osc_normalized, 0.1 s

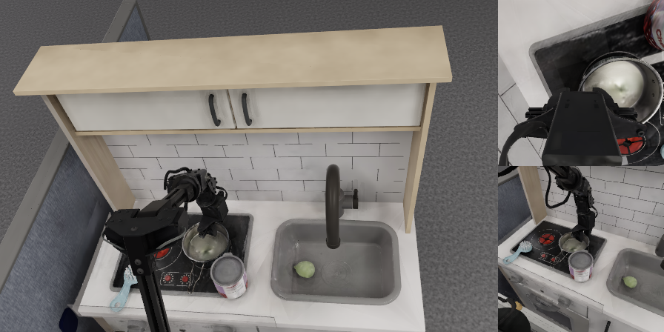R 350 29 30, 1 0 -100, -96 28 -1, 27. Camera -194 -255 886, 62 21 -76, 15 -98 -15

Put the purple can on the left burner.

[-0.022, -0.020, 0.083, 0.000, 0.000, 0.000, -0.04]
